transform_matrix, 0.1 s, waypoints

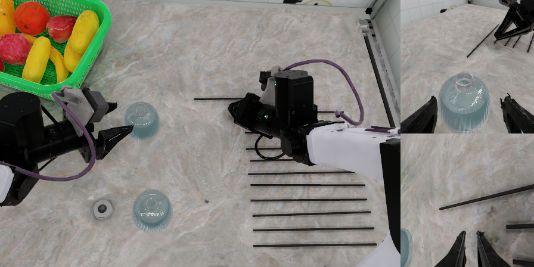R 404 -155 40, 61 45 -65, -4 -80 -59, 11. L 346 88 90, 52 -81 -28, -84 -55 3, 58. Camera 4 -5 708, 45 -9 -89, -3 -100 9
right matrix: 0.792 -0.041 0.609 0.404 -0.388 -0.805 0.450 -0.155 0.471 -0.592 -0.653 0.040; gripper: 0.011
left matrix: 0.174 -0.838 0.518 0.346 -0.222 -0.546 -0.808 0.088 0.959 0.026 -0.281 0.090; gripper: 0.058

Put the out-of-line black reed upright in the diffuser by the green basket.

right matrix: 0.735 -0.238 0.635 0.418 -0.561 -0.740 0.371 -0.170 0.382 -0.628 -0.678 0.075
left matrix: 0.151 -0.831 0.535 0.349 -0.208 -0.556 -0.805 0.087 0.966 0.010 -0.257 0.096
